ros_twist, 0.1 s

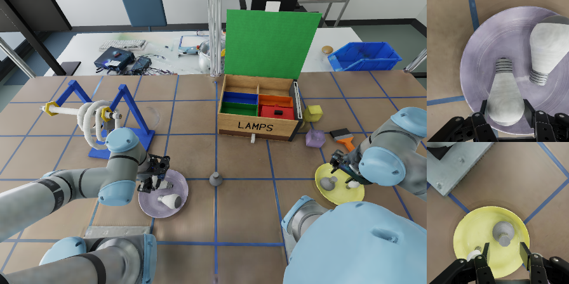R 280 -447 107, 0 0 -100, 70 71 0, 50. L 280 253 39, 0 0 -100, -99 13 0, 55. Camera 1 -5 750, 55 3 -83, 1 -100 -2

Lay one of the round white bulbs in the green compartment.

right_twist: {linear: {x: 0.000, y: 0.000, z: 0.000}, angular: {x: 0.00, y: 0.00, z: 0.00}}
right_gripper: {position: 0.050}
left_twist: {linear: {x: 0.032, y: -0.044, z: 0.229}, angular: {x: -0.11, y: 0.14, z: 0.47}}
left_gripper: {position: 0.015}
